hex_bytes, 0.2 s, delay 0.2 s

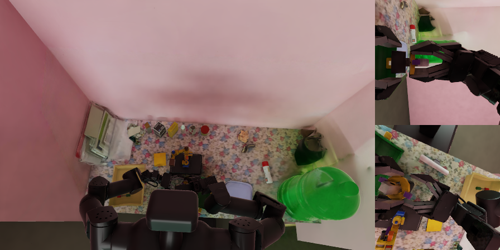R 6 1209 177, -41 91 12, -21 -22 95, 45. L -16 1245 182, 97 -4 -24, -24 1 -97, 57. Camera 1399, 0 92 40, 100 -1 0

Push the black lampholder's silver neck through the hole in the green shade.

7FD7FC803800800800FF18017FF80D800800800FBE
